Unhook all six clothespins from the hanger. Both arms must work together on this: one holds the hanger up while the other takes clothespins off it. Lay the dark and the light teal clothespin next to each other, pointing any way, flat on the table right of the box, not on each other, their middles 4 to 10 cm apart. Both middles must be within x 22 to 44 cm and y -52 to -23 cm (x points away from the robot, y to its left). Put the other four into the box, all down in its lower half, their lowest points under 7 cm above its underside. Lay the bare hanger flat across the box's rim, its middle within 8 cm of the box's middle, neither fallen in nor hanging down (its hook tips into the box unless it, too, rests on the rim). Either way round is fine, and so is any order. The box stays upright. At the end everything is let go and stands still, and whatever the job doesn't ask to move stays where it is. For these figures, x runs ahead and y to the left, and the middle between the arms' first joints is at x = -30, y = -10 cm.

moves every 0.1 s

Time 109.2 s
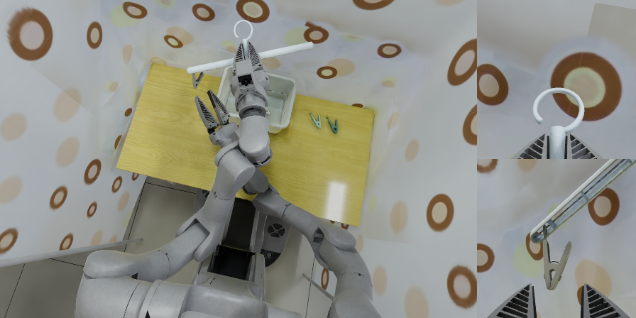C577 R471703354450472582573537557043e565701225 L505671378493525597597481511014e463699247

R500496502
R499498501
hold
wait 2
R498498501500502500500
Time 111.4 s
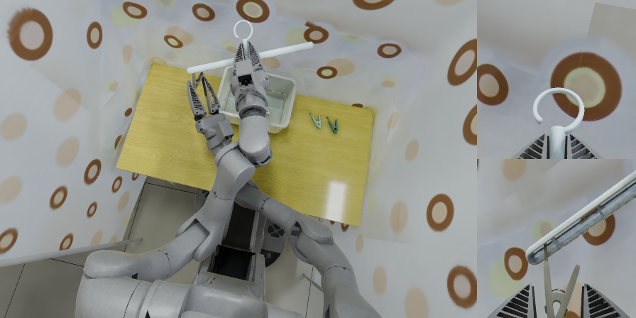C577 R466696363466470589583535543043e549701229 L505671378493525597597481511014e463699247

R499499503500500499495
R500500502500500499495
R500500501500500500492
R500500501500500500492
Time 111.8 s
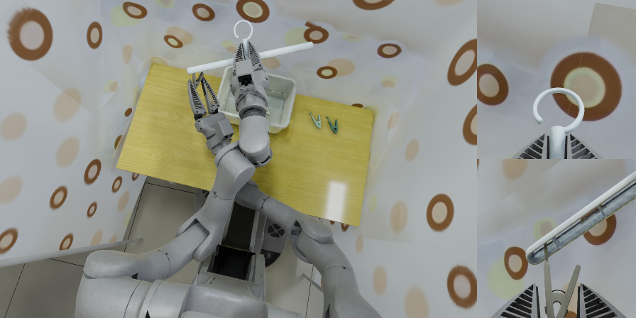C577 R466696364466470589583534543034e549700230 L505671378493525597597481511014e463699247

R500499501500500500492
R500500500500500500492
R500500500500500500492
R500500500500500500492
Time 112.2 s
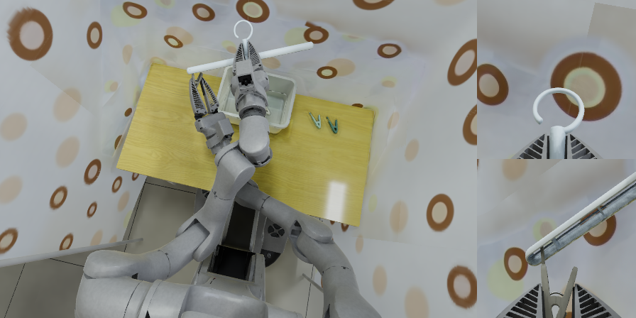C577 R466696364466470589583535543025e549700230 L505671378493525597597481511014e463699247

R500500500500500500495
R500501500500500500492
R500501500500500500495
R501501500500500500495
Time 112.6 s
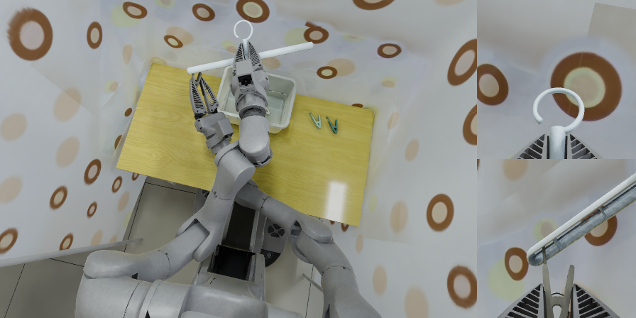C577 R466696364466470589583534544023e549700230 L505671378493525597597481511014e463699247

R501501500500501500506
hold
hold
hold
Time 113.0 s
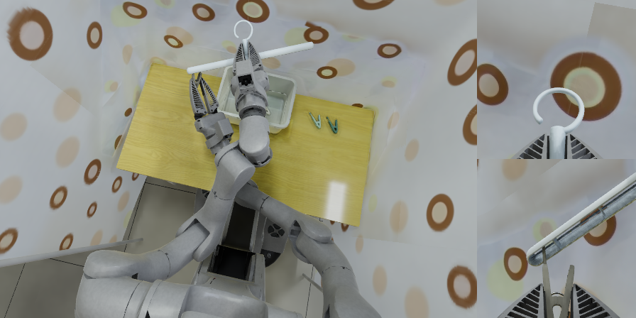C577 R466696364466470589583535543023e549700230 L505671378494525597597481511014e463699247

hold
R500499499498499501500
R499499498495498502500
R499499497491496503500
R498498496489495504500
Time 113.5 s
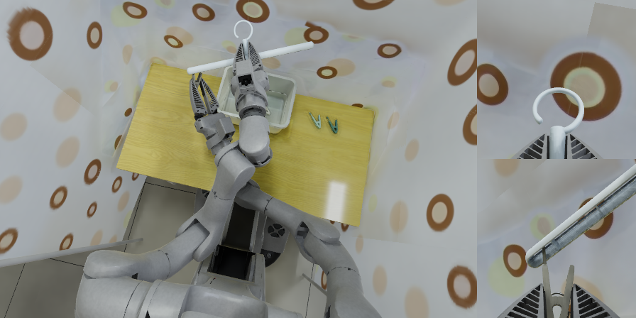C577 R466696363465477591580542542023e555700229 L505671378494525597597481511014e463699247

R498498496492497502500
R498498496492497502500
R497498496489495504500
R498497496492496503500
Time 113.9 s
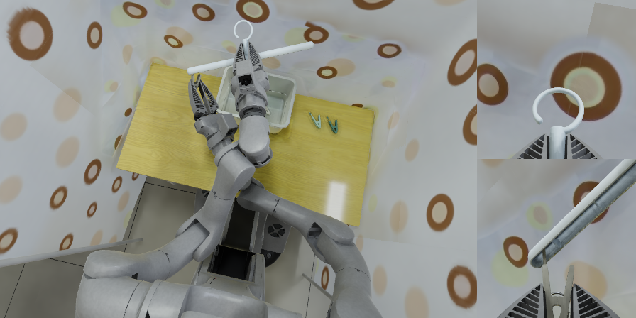C577 R465696361461487591576551540023e563699230 L505671378494525597597481511014e463699247

R499497497492497502500
R498497496489496503500
R498496497492496503500
R499496498493496503500
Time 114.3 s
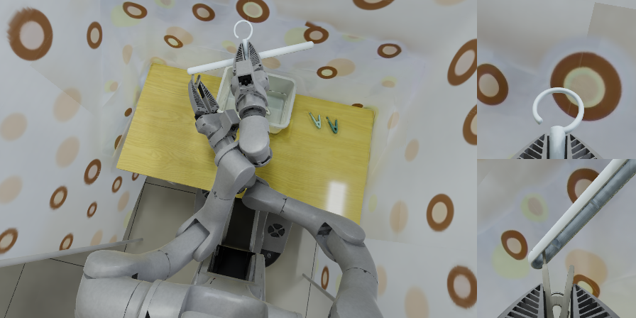C577 R465695360457497590572559536023e569697231 L505671378494525597597481511014e463699247

R498495498491494505500
R498495498493495504500
R499494499495494504500
R498493499494492507500
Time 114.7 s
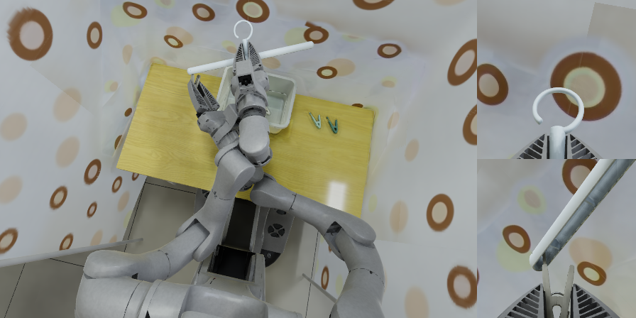C577 R464694359451503587566567534023e574695232 L505671378494525597597481511014e463699247

R499494500497495505500
R499495499500494506500
R497496498501491510500
R499498499501490511500
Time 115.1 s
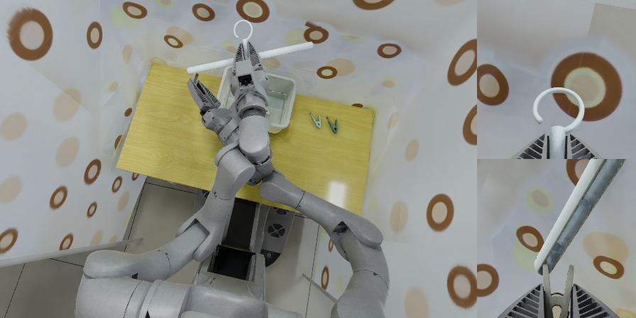C577 R464692359443499582554575539023e577694232 L505671378493525597597481512014e463699247

R498499499501490511500
R498499499501490511500
R498499499501490512500
R497499499501490512500
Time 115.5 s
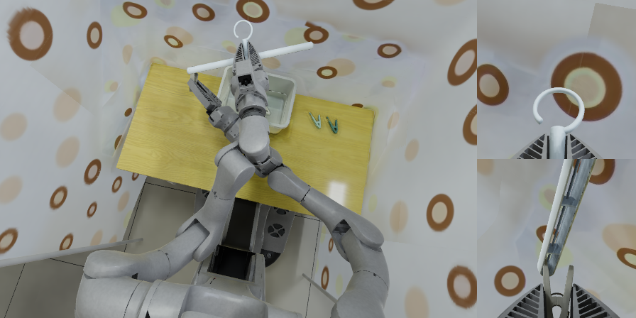C577 R464691359432486572532582547023e576694232 L505671378493525597597481512014e463699247

R496499498500490512500
R496499498500490512500
R496498499501489512500
R497497499501491510500
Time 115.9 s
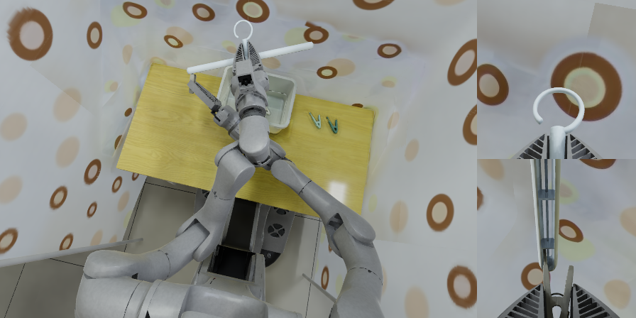C577 R463692358426473561511585551023e571694235 L505671378493525597597481512014e463699247

R497496499501492509500
R498497497501495506500
R499499497
R499499496
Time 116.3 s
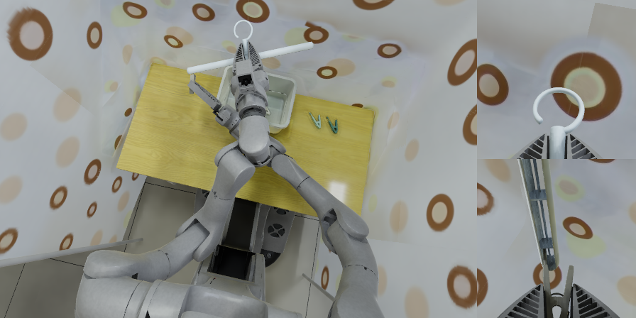C577 R463692358424468557503585552023e568694237 L505671378493525597597481512014e463699247

R499501494
R499501493
R500502493
R500502494
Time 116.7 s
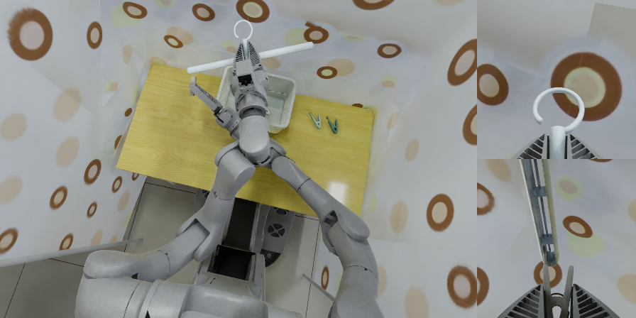C577 R463693356425468557503586552023e568695236 L505671378493525597597481512014e463699247

R499502494
R498502493
R498502492
R499502492
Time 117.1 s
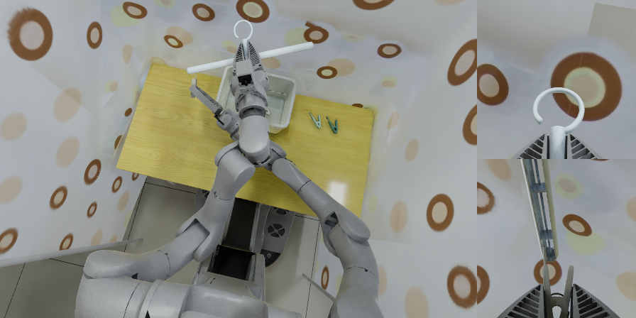C577 R464694355425468557503586552023e569695235 L505671378493525597597481512014e463699247

R499503492
R499503492
R498503492
R498502493
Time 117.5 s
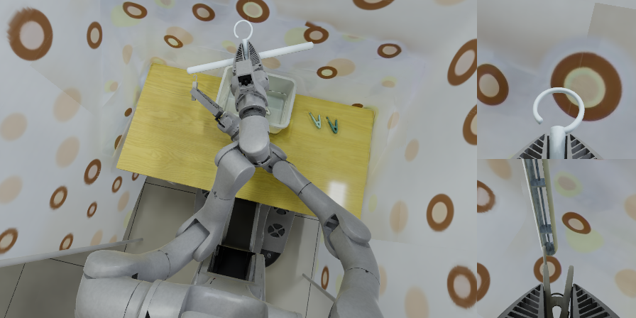C577 R464695353425468557503586552023e570696233 L505671378493525597597481512014e463699247

R499502493
R499502492
R498502494
R498501496
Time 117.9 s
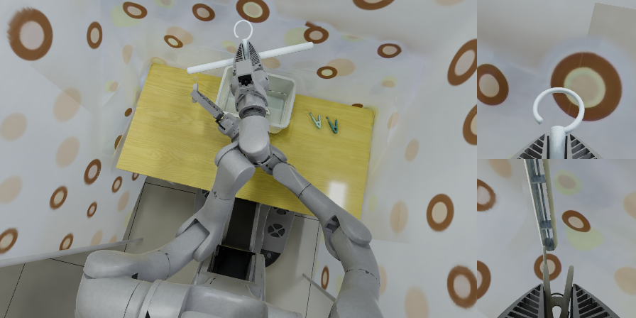C577 R465696352425468557503586552023e570696232 L505671378493525597597481511014e463699247

R498500497
R497499497
R497499497
R498499497
R499499498
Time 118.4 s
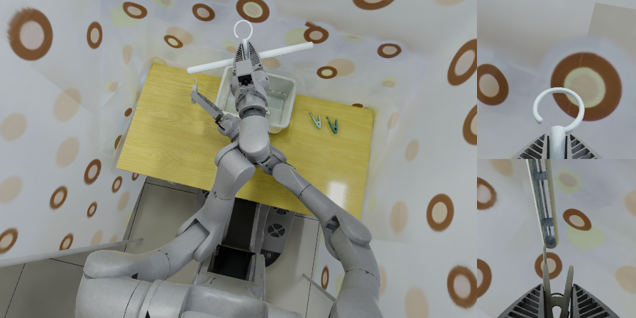C577 R464696351424468557502585552023e570696232 L505671378493525597597481511014e463699247

hold
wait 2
R500500500501499499500e501499502
R499501499504499495500e503497504
R498502499508498490500e506493508
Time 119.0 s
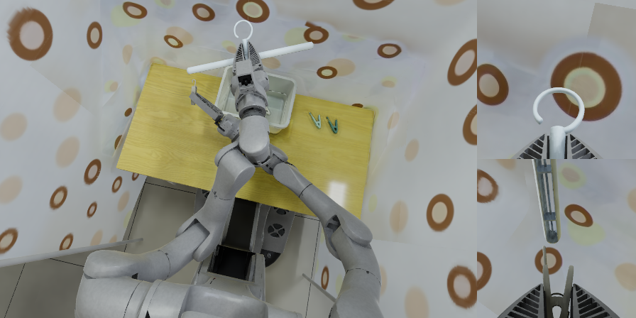C577 R464696350423468555504584554023e571696233 L505671378493525597597481511014e463699247

R499502500513497485500e508490513
R502504502517496481500e510486516
R505508502519496478500e512483518
R509512504521495476500e514480520
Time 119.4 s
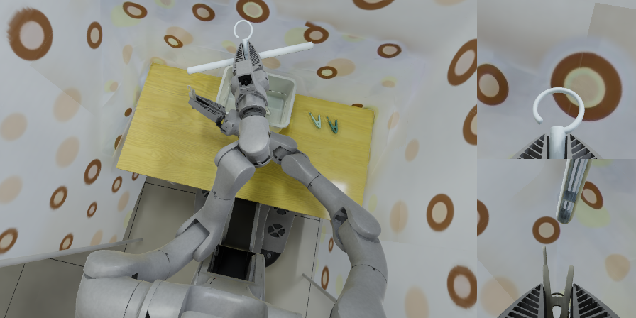C577 R463701348411482542522563574023e575690239 L505671378493525597597481511014e463699247

R515516508522495473500e515477521
R522519513523495471500e515475521
R530522516523495470500e515474520
R538523520523494470500e515473519
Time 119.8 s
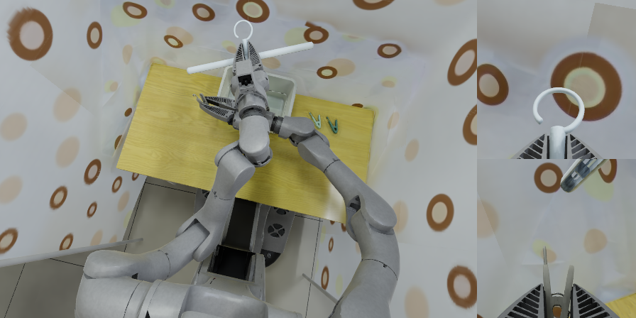C577 R470711350406505533533529590023e581682246 L505671378493525597597481511014e463699247

R545523523522494470500e514472518
R551520527520495471500e514472516
R555516528518496473500e514473513
R556512528515497475500e513476510
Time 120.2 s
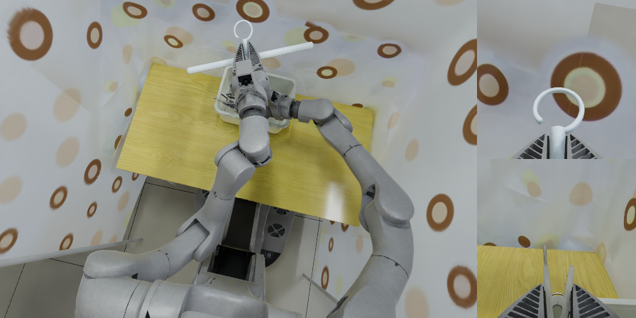C577 R489722358412536530528489595023e586672252 L505671378493525597597481511014e463699247

R552507526513498478500e511479508
R546505522510499482500e509482506
R537503517507499487500e506486505
R523499512505500492500e503491503
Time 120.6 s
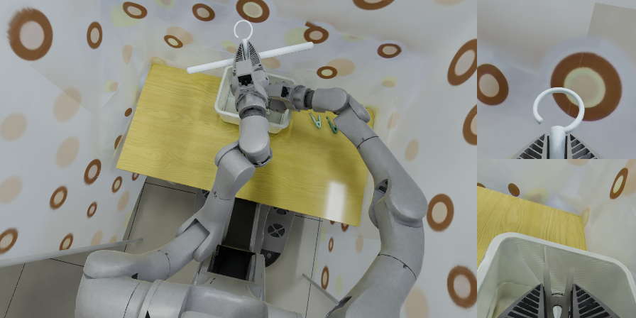C577 R508727366423554534519468593023e589665254 L505671378493525597597481511014e463699247

R510496507502500497500e502496502
R503496504
R501496503
R499496502
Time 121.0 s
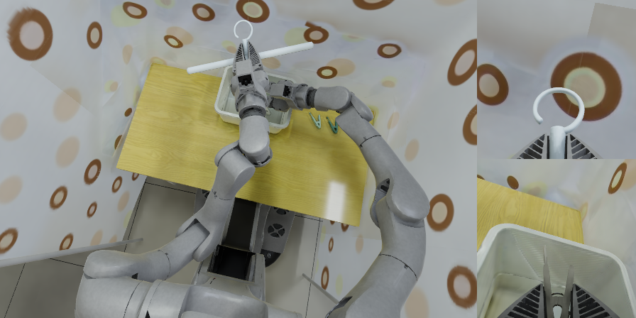C577 R509727367424555535518467593023e589664254 L505671378493525597597481511014e463699247

R499496502
R499496502
R499497502
R500498501
hold
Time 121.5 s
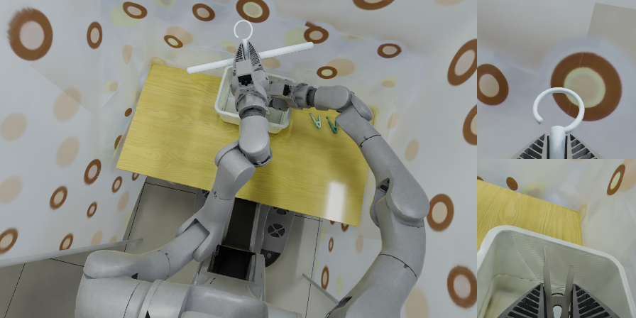C577 R509726367424555535518467592023e589664255 L505671378493525597597481511014e463699247

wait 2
R500505501500500498500e498500502
R501519504498501493500e490502506
R504537509495502486500e478505511
R507549511493504482500e468507515
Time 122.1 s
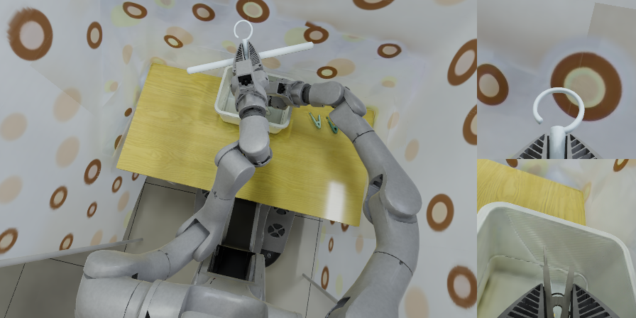C577 R511735371433566534516468593023e583665258 L505671378493525597597481511014e463699247

R510554510492507480500e462508515
R513550509492509480500e459508513
R515543506492510481500e457507512
R514535502492510484500e460505509
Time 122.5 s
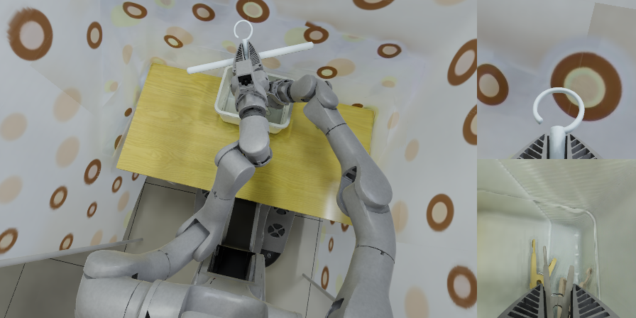C577 R518752375458585534520473594023e569667263 L505671378493525597597481511014e463699247

R510525499494508488500e468503506
R506515498497505493500e480503503
R502508498498502497500e491502500
R502506497
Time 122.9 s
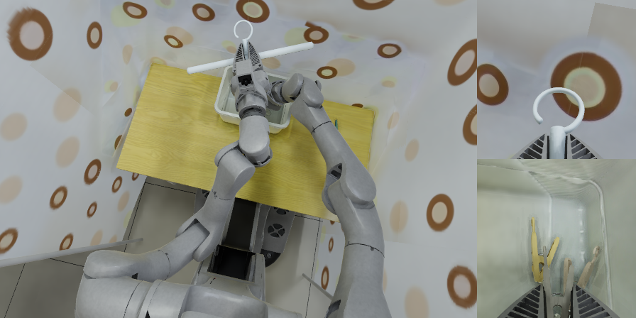C577 R521757375468589532524475594023e561668264 L505671378493525597597481511014e463699247

R500502499
hold
hold
hold
hold
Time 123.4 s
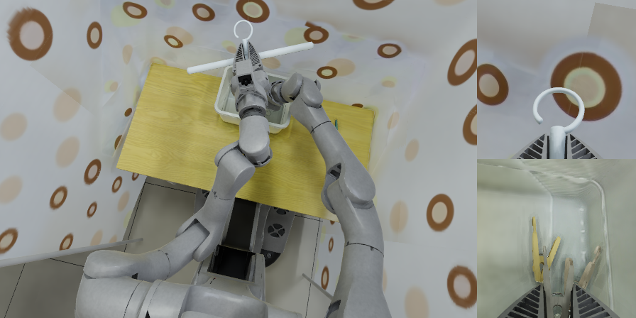C577 R521757375468589532523475594023e561667265 L505671378493525597597481511014e463699247

R501501500500500500514
R501500500500500500513
R500500500500500500507
hold
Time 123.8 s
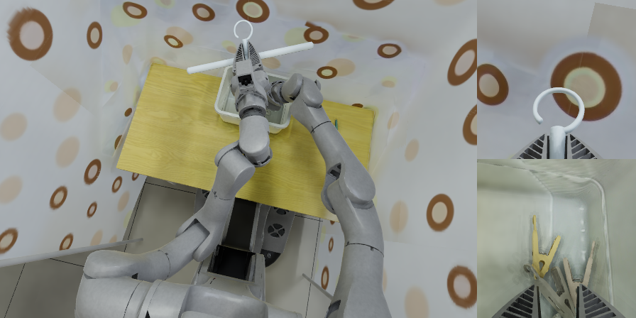C577 R521757375468589532523475594034e561667265 L505671378493525597597481511014e463699247

hold
hold
hold
hold
R497494499501501501500
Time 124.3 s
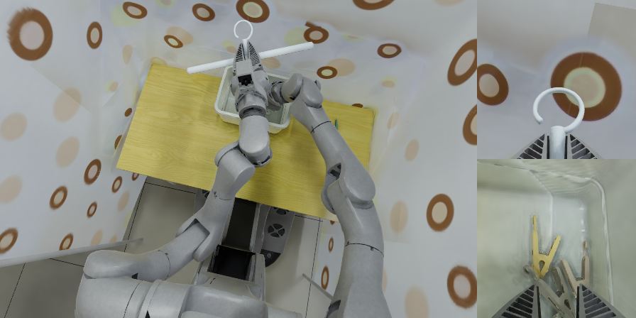C577 R520757375468589532523475594034e562668264 L505671378493525597597481511014e463699247

R495487498502502502500
R491475496503504504500
R488466493504505505500
R486461492506506506500
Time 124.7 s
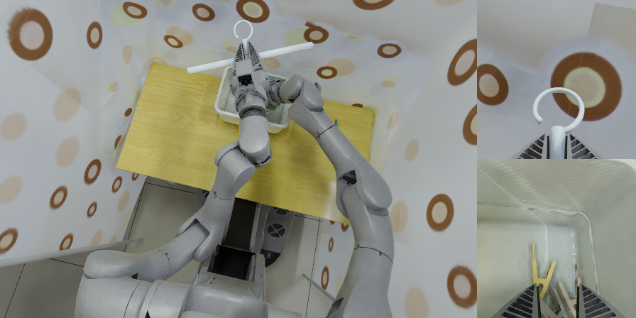C577 R515747374465586537528472592034e570669262 L505671378493525597597481511014e463699247

R485460491506507507500
R488469491506508509500
R491476492507508509500
R494487490508509510500
